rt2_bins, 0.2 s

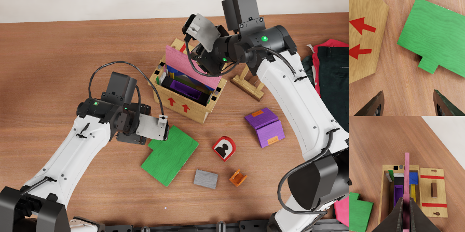R 425 -33 268, 38 56 -73, 86 -51 5, 7. L 291 100 121, 18 -36 -91, -95 19 -26, 55. Camera 24 31 896, 36 -1 -93, -4 -100 0

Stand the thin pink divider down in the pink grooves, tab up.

0 128 128 129 128 128 128 255 125 125 121 148 132 105 98
